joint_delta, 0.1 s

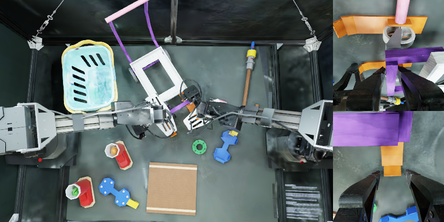R joints -17 16 25 1 47 42, 96 -118 20, 0 1 -100, 53 -85 -1, 37. L joints 11 19 13 10 40 151, 115 4 78, 17 -29 -94, 85 53 -1, 14. Camera 3 7 866, 15 2 -99, 1 -100 -1

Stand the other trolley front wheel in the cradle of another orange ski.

R500469514501515491501 L500503500498500501486
